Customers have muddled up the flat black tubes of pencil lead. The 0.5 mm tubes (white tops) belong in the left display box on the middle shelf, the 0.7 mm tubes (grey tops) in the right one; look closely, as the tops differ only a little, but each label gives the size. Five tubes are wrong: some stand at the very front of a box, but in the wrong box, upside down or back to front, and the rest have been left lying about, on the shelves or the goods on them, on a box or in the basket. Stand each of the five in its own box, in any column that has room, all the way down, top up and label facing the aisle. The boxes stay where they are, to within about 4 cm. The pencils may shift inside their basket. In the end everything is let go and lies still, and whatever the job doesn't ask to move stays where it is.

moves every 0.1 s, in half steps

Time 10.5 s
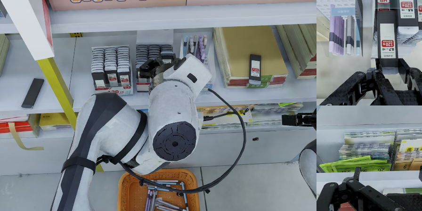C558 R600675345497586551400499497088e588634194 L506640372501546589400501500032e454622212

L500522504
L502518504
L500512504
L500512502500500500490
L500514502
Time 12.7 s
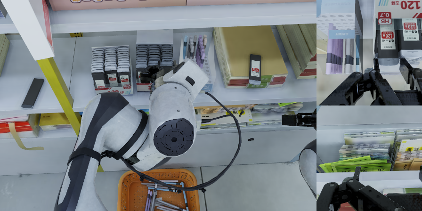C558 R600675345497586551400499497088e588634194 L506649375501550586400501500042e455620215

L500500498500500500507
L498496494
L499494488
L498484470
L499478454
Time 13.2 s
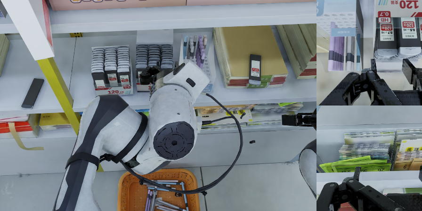C558 R600675345497586551400499497088e588634194 L506647371501550587400501500046e453621213

L487482445
L479494453
L478504471
L481508481
L483510487
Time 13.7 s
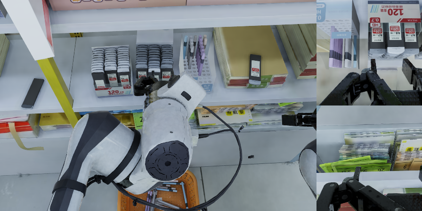C558 R600675345497586551400499497088e588634194 L502646363500550586400501500046e449624204

L481512487500500502500
L485508487
L487506489
L488506491
L488508491
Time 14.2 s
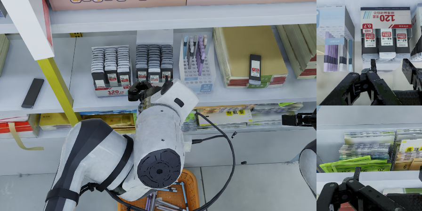C558 R600675345497586551400499497088e588634194 L499648361500550587400500500046e447625201

L486508491
L490504491
L496502496
hold
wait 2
R498498502500496496500 L500504506502500500500
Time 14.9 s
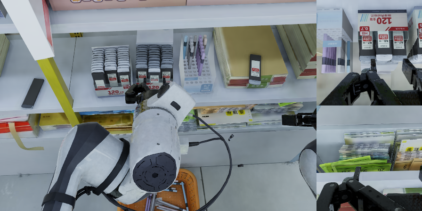C558 R600675345497586551400499496088e588634194 L497649360500550587400500500046e447626201

R496496502498490492500 L499508512
R490492503499482486500 L500518530504500500500
R486492505497476482500 L502526540
R486490507497472478460 L502526544504500500500
R486490507497472476460 L502520536
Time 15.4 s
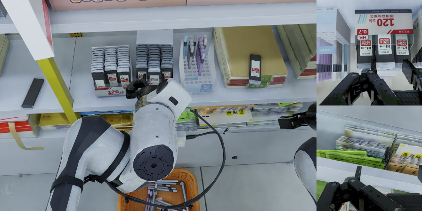C558 R597673346501587550404514476080e591633195 L497654368500548588400500500046e451624206

R486488507497472476461 L503512524
R486488507497472476471 L503510520
R486488507497472478480 L501506514
R486490507497472478490 L503506510
R486490505497472476500 L504502506502500498460
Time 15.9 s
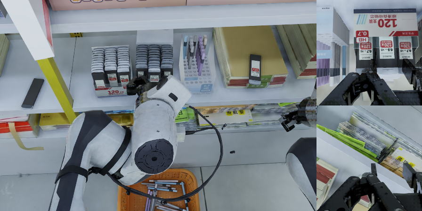C558 R593670348506587549419533452045e596631197 L497656371500547588400500500044e454623209

R486488507497472476500 L502502504502500498460
R486488507497472476500 L500502504500500500460
R486488507495470478500 L500502500500500500468
R486490507497472478500 L500500500498500500468
R486488507497472478500 L500498500498500500468
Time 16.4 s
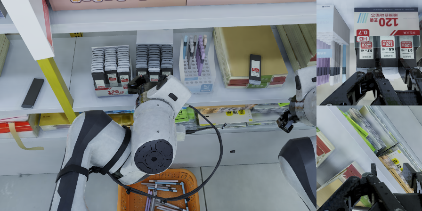C558 R589667349511586550443547432045e600630199 L497655372500547588400500500032e454623209

R486490507497472476500 L500482498
R486490507497472476500 L502468496
R486488507497472476500 L500448496
R488490505497474480500 L500446496
R490492503499484486500 L500458496
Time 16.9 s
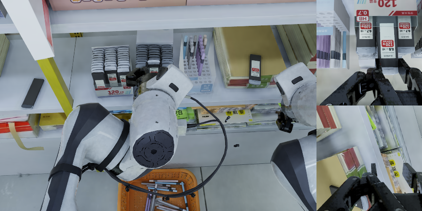C558 R586664351516584552472554421045e603628201 L497646371500547588400500500032e452622209

R494494504499488490500 L502470496
R494496504499488490500 L500474498
R494496506499488490500 L500470498
R496496504498490492500 L502476496
R496498502498494494500 L502484498
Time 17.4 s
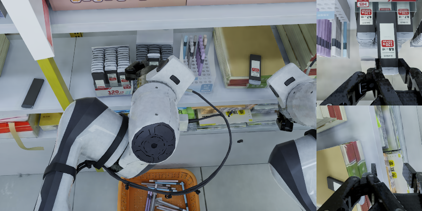C558 R585663352517583552484555418045e604628202 L497639371500547588400500500032e450622209

R498498502498496496500 L500488498
R496498504500494496500 L500486498
R496496504500494494500 L502486498
R496496502500494494500 L502484498
R498498502498496496500 L500488498
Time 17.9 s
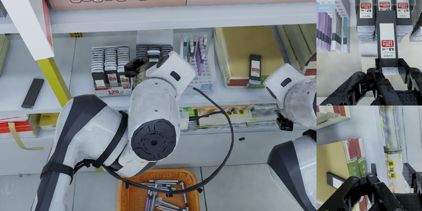C558 R584663352518583553490555417045e605628203 L497636371500547588400500500032e449621209

L502494498
hold
hold
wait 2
R498498502500496496500 L501498490
R496498502500492494500 L501500478
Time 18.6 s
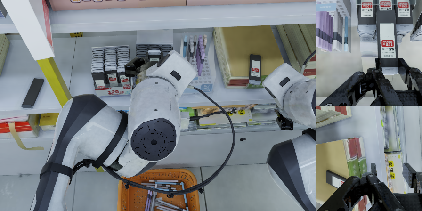C558 R583663352519583553493555417045e605627203 L498636370500547588400500500032e448622208

R492494504499484488500 L486500461
R488492505499476482500 L473504448
R488490505499474480500 L450508455500496500490
R488490505499474480500 L436512466498496500490
R494494504499484486500 L451506485
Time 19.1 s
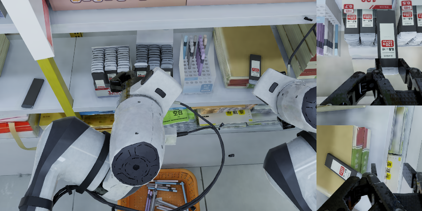C558 R580660353520580556518553417045e608627205 L488637360498548588400500498032e443626198

R494494506499486488500 L453506485498498500490
R492492506499480484500 L445508481
R490492505499482486500 L445508483498496502490
R490494503499482486500 L449510479
R492494506499480482500 L443508483498496500490
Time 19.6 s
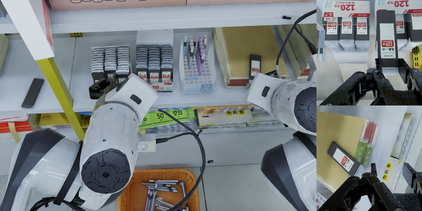C558 R578659355522578558538548421045e610626206 L475639357496550586400500496032e438629193

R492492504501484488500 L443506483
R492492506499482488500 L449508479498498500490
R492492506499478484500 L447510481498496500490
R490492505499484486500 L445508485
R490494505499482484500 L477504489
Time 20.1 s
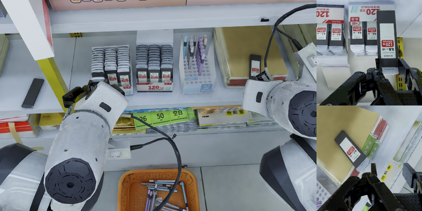C558 R576657356522576561556541428045e613626208 L462641353494551586400500493032e435633188

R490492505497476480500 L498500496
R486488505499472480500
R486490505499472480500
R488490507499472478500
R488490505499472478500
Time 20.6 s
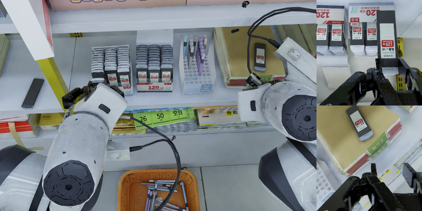C558 R572654357521573565578527444045e616626210 L462641353494551586400500493032e434634188

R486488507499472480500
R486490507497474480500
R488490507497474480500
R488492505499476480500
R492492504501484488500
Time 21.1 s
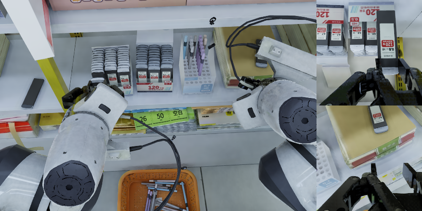C558 R568652359519571568592511463045e619625213 L462641353494551586400500493032e434634188

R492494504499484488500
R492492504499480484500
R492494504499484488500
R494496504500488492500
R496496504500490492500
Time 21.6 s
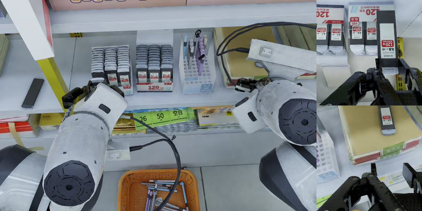C558 R567651359517570569597501475045e621625215 L462641353494551586400500493032e434634188

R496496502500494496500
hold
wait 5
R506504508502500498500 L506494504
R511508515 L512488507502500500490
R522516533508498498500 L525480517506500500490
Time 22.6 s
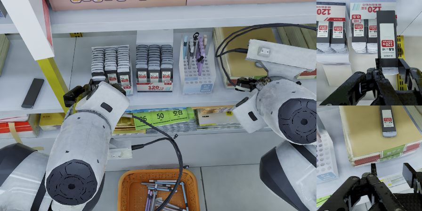C558 R568651361517569570597500477045e620625215 L464639354494550586400500493032e435633189

R528522546510498499500 L531476524510498501490
R533526554512498499500 L522480533508498500490
R531526554512498497500 L510486535506500502490
R527518552510498499500 L502492538
R521516547506498498500 L500496536502500500490
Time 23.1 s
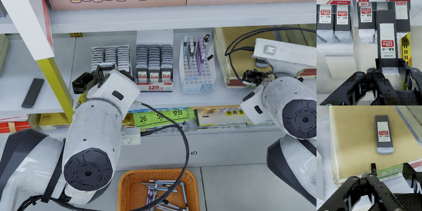C558 R575657374517563576598500478045e617621218 L468636362493545589400499493032e441629194

R513506547 L496498534
R511504547 L498498530
R510504543 L501504522
R508504536 L499506516
R505506526 L499512510
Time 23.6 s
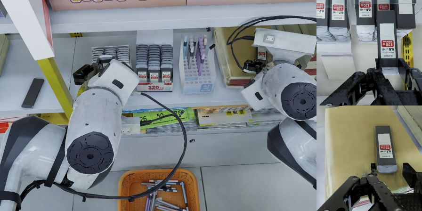C558 R578659384517562576598499479045e613616226 L467637368492545589400499492032e444626200

R505508518 L500516508
R503508510 L500522506
R504506508 L500522506
R500502504502500500460 L500522504
R500502504502500500460 L502522504
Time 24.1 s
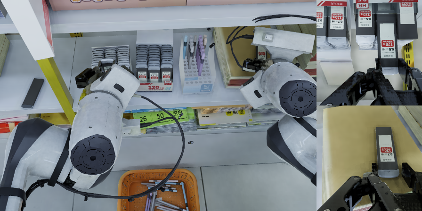C558 R578661386517562576598499479038e612615228 L467642369492545589400499492032e445625201

R502500502502500500460 L500520504498500500490
R502500502502500500467 L500518504
R500498500502500500468 L500512504
R500498498500500500468 L500508502498502500490
R497492488502500500468 L500504502
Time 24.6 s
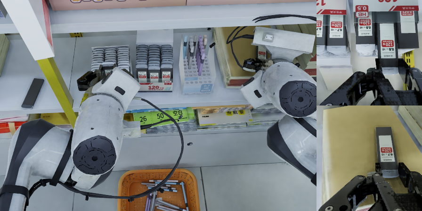C558 R578660386517562577598500479032e612615227 L467646369493546589400499492032e445625201

R495486476
R491486453504500500490
R491492445506500498490
R491494449
R496496462504502498490
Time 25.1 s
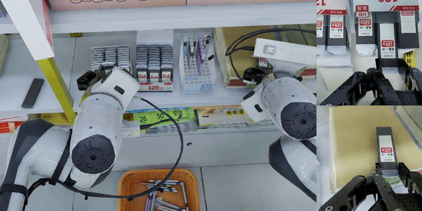C558 R576658376517559579598500479032e615620218 L467646369493546589400499493032e445624202

R496496472504502500490
R493498474
R497498478
R499496482502500498490
R497498484
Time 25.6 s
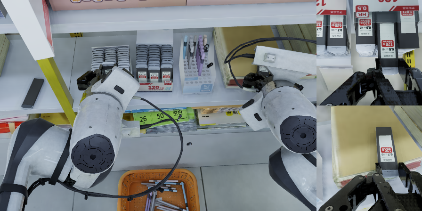C558 R575657371518557580598500479032e617624214 L467646369493546588400499493032e445624202

R497498482
R499498482504500500490
R497498486
R498500492
hold
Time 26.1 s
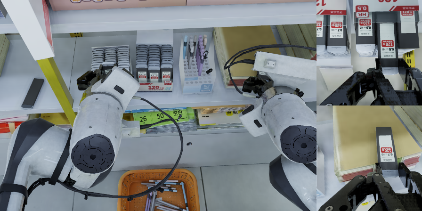C558 R574656368517556581598500479032e617626211 L467646369493546588400499493032e444624202

hold
hold
R496498498502504504490 L500504502
R490496495502508508490 L500508502498500500490
R478494493501516514490 L500516506496500500490
R470490490501522520490 L500520508494500500490
